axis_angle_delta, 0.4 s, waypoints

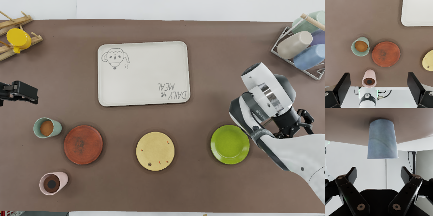R 409 -506 109, -70 -64 -33, 67 -74 2, 87. L 525 361 327, -12 -4 -99, 4 -100 3, 88. Camera 443 -1 862, 12 -1 -99, 0 -100 1

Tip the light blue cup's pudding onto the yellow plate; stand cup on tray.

right position: 0.1 -0.5 -0.7; rotation: -0.03 0.52 0.85 3.1
